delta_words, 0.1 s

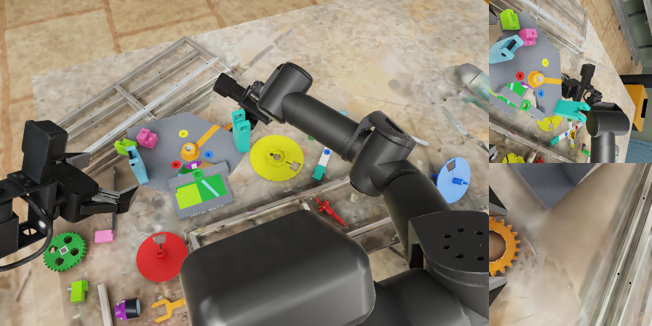R -35 861 639, -45 87 19, 38 0 93, 63. L -222 549 312, 46 57 68, 83 0 -56, 107. Camera 877, 0 86 52, 100 0 0

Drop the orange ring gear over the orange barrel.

R up 10 near 1 close 41 L right 0
